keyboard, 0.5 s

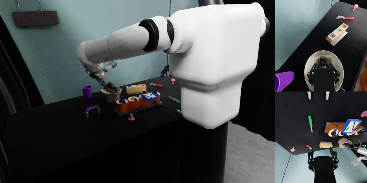R 175 358 1110, -37 88 30, -81 -15 -57, 71. L -167 482 1137, 23 77 59, 92 2 -39, 23. Camera 525, 0 39 92, 100 1 0

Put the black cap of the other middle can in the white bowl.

L> r21 s1 z3
